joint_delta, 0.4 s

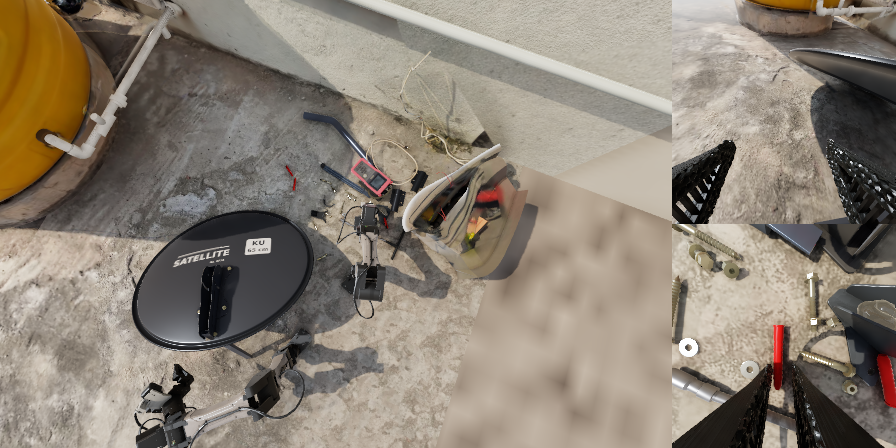R joints -52 74 30 -24 0 -1, 157 -433 16, 23 -29 -93, -78 -62 1, 24. L joints 63 91 94 -60 50 47, 278 497 297, 83 -4 -55, -2 -100 4, 94. Camera 95 -166 1301, 12 -12 -99, -74 -68 0

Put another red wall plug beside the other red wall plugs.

R504512497508499506501
